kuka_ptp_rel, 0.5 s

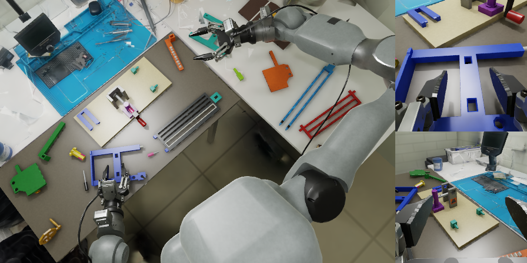R joints -117 -21 56 85 98 26 -58, 531 -232 211, 40 90 -17, 92 -40 0, 81. L joints 104 -26 -30 -138 -50 13 -17, 383 176 35, 79 -37 -49, -42 -91 1, 47. Camera 98 34 1074, 22 -14 -96, -55 -84 0

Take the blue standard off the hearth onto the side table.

R: GRIP(79.5)
L: PTP_REL {A1 2.17, A2 2.11, A3 -4.74, A4 1.09, A5 -1.73, A6 -0.03, A7 3.76}
L: GRIP(70.1)
